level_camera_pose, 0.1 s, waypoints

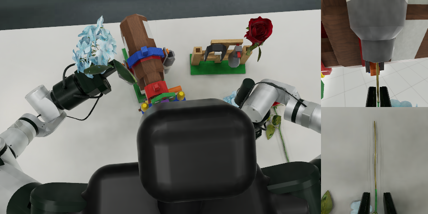R 271 1115 150, -6 95 -30, -98 0 19, 18. L -138 905 327, 85 -20 48, -48 3 87, 3. Camera 1192, 0 98 22, 100 0 0
R568779287494595470402500519018 L465726332585480548452503587003

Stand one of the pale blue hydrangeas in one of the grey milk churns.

R568779288494595470402500519018 L467731332585480548452503588000
